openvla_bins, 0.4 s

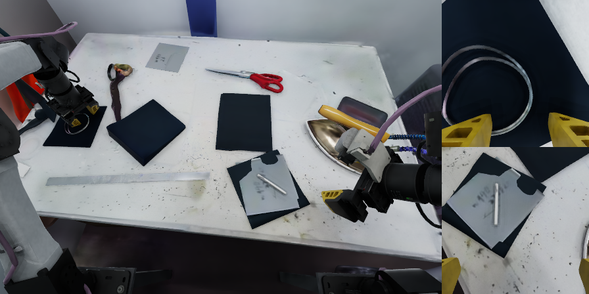R 235 57 423, -43 3 90, 61 -73 32, 94. L -427 -97 669, -11 43 90, 60 -69 40, 45. Camera 555, -2 -48 -88

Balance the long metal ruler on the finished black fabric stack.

128 128 128 128 128 128 255 156 156 106 126 120 98 122
